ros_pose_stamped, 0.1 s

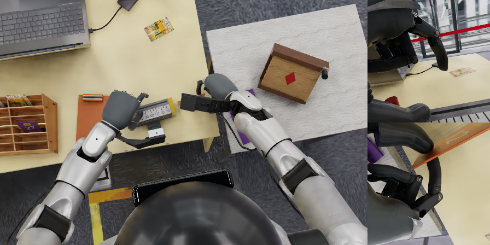R 420 -126 38, -3 50 -87, 100 7 1, 0, tips 49 122 88, 41 127 115, 16 103 60, 2 115 66, -20 114 63. L 414 43 109, 38 -33 -86, -70 51 -50, 46, tips 57 -102 112, 46 -160 112, 21 -111 51, 1 -118 56, -19 -119 55. Camera 153 -28 1260, 16 -3 -99, -19 -98 0
right_pose: {position: {x: 0.4198, y: -0.1263, z: 0.0376}, orientation: {x: -0.657, y: -0.709, z: -0.177, w: 0.187}}
right_gripper: {position: 0.0001}
right_thumb: {thumb_x: 0.0491, thumb_y: 0.1216, thumb_z: 0.0884}
right_index: {index_x: 0.0408, index_y: 0.1266, index_z: 0.1146}
right_middle: {middle_x: 0.0158, middle_y: 0.1035, middle_z: 0.0602}
right_ring: {ring_x: 0.0016, ring_y: 0.1152, ring_z: 0.0659}
right_little: {little_x: -0.0199, little_y: 0.1140, little_z: 0.0632}
left_pose: {position: {x: 0.4143, y: 0.0430, z: 0.1089}, orientation: {x: -0.432, y: 0.863, z: -0.242, w: 0.098}}
left_gripper: {position: 0.0455}
left_thumb: {thumb_x: 0.0573, thumb_y: -0.1018, thumb_z: 0.1118}
left_index: {index_x: 0.0461, index_y: -0.1605, index_z: 0.1124}
left_middle: {middle_x: 0.0208, middle_y: -0.1106, middle_z: 0.0506}
left_ring: {ring_x: 0.0013, ring_y: -0.1184, ring_z: 0.0564}
left_little: {little_x: -0.0194, little_y: -0.1192, little_z: 0.0545}

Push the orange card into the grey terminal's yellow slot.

right_pose: {position: {x: 0.4199, y: -0.1263, z: 0.0377}, orientation: {x: -0.657, y: -0.709, z: -0.178, w: 0.186}}
right_gripper: {position: 0.0000}
right_thumb: {thumb_x: 0.0490, thumb_y: 0.1215, thumb_z: 0.0886}
right_ring: {ring_x: 0.0016, ring_y: 0.1153, ring_z: 0.0658}
left_pose: {position: {x: 0.4150, y: 0.0431, z: 0.1056}, orientation: {x: -0.432, y: 0.863, z: -0.244, w: 0.099}}
left_gripper: {position: 0.0498}
left_thumb: {thumb_x: 0.0573, thumb_y: -0.1019, thumb_z: 0.1117}
left_index: {index_x: 0.0461, index_y: -0.1604, index_z: 0.1124}
